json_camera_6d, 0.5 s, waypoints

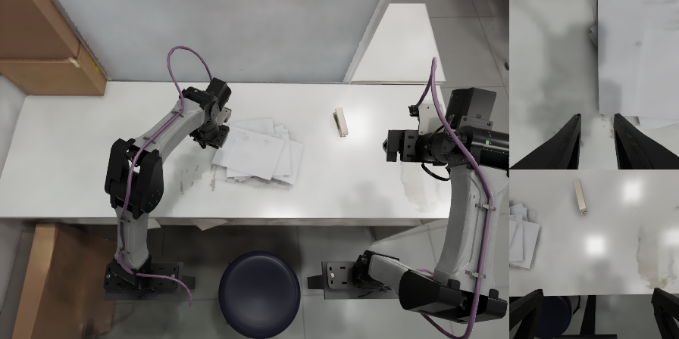R 353 -54 713, -2 -9 100, 100 3 2, 90. L -130 -83 954, -1 31 95, 93 34 -10, 28. Camera 952, 1 -36 -93
{"right": {"position": [0.353, -0.054, 0.713], "rotation": [0.028, -0.995, -0.094, 0.999, 0.026, 0.023], "gripper": 0.090}, "left": {"position": [-0.130, -0.083, 0.954], "rotation": [0.358, -0.888, 0.288, 0.934, 0.342, -0.105], "gripper": 0.028}}

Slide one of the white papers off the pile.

{"right": {"position": [0.353, -0.054, 0.713], "rotation": [0.028, -0.995, -0.094, 0.999, 0.026, 0.023], "gripper": 0.090}, "left": {"position": [-0.134, -0.033, 0.984], "rotation": [0.346, -0.895, 0.281, 0.938, 0.328, -0.112], "gripper": 0.026}}
